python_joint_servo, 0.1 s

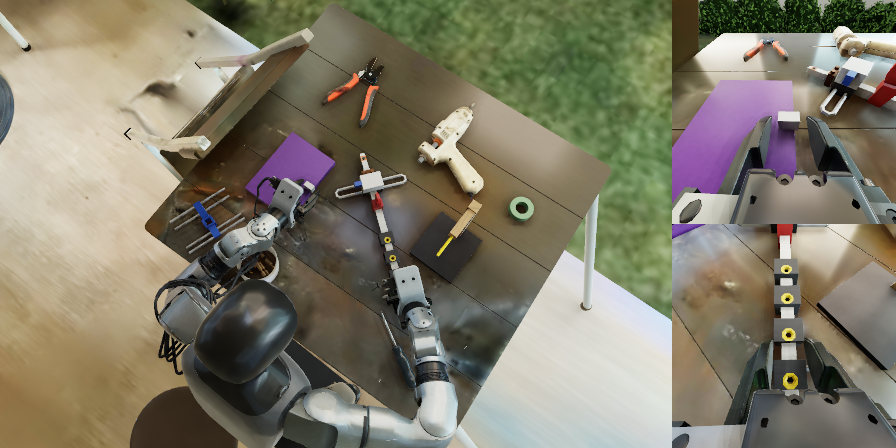R joints -67 -69 72 -5 71 20 13, 320 -101 17, 44 57 -70, 78 -63 -2, 33. L joints -20 30 -4 -18 -38 37 21, 367 181 29, 93 0 -37, 0 -100 1, 40. Camera 51 -151 1237, 23 19 -96, 61 -79 -1
right.servo_j([-1.177, -1.209, 1.248, -0.095, 1.234, 0.346, 0.230])
right.gripper.move(0.033)
left.servo_j([-0.348, 0.522, -0.062, -0.308, -0.666, 0.652, 0.369])
left.gripper.move(0.040)

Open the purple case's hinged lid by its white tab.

right.servo_j([-1.177, -1.209, 1.248, -0.095, 1.234, 0.348, 0.231])
right.gripper.move(0.032)
left.servo_j([-0.349, 0.522, -0.062, -0.308, -0.666, 0.652, 0.369])
left.gripper.move(0.035)
